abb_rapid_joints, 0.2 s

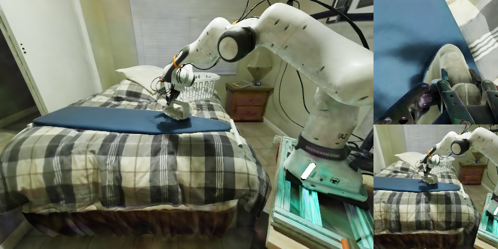R joints 1 58 -21 -75 47 154 137, 817 -213 133, 46 -3 -89, -1 -100 3, 32. Camera 150 585 493, 48 -74 -46, -84 -55 1
MoveAbsJ [0.9,57.7,-21.0,-74.8,46.6,153.7,136.7], vmax, fine, tool0;
g_MoveTo 32.4;

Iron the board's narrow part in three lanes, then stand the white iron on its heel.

MoveAbsJ [-6.5,38.8,-8.2,-99.0,60.6,164.1,109.2], vmax, fine, tool0;
g_MoveTo 0.1;
